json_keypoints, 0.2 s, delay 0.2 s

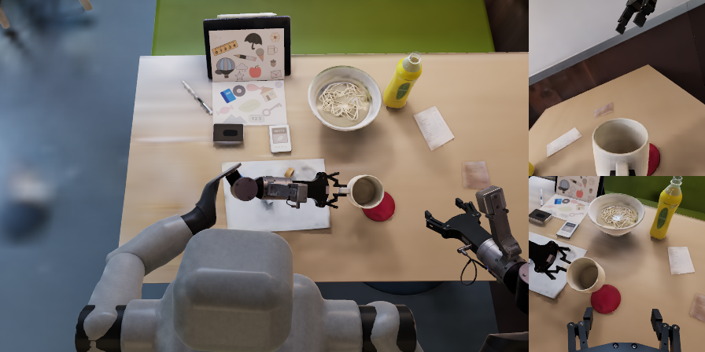R 262 -431 260, 75 31 -58, 38 -92 0, 71. L 364 -234 103, 5 -98 -21, -93 3 -37, 15. Camera -49 -28 1262, 36 -1 -93, 0 -100 1
{"right": {"points": [171.2, -468.7, 329.5, 244.4, -389.5, 260.1, 278.8, -473.3, 259.9]}, "left": {"points": [358.1, -116.4, 127.9, 347.2, -233.0, 96.6, 380.0, -234.3, 109.8]}}

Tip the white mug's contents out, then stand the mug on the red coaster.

{"left": {"points": [344.4, -150.1, 116.8, 343.9, -267.7, 90.8, 363.6, -266.8, 94.3]}}
